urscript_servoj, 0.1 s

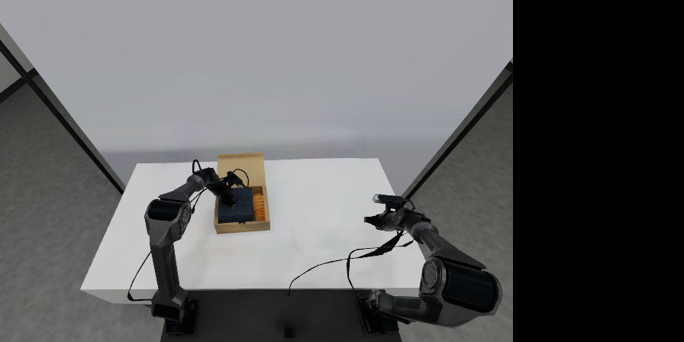R joints -22 82 -37 8 26 -16, 282 -389 172, 42 -8 -90, 17 99 -1, 7. L joints -10 120 -82 -21 48 62, 417 181 123, 13 -29 -95, 86 51 -4, 9. Camera -123 48 966, 64 2 -76, 0 -100 -3
servoj([-0.3801, 1.4381, -0.6373, 0.1398, 0.4520, -0.2837]) # right
rq_move(237) # right
servoj([-0.1705, 2.0873, -1.4365, -0.3623, 0.8358, 1.0887]) # left
rq_move(232) # left

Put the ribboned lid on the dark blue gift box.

servoj([-0.1545, 2.0607, -1.3649, -0.4307, 0.7655, 1.1621]) # left
rq_move(255) # left
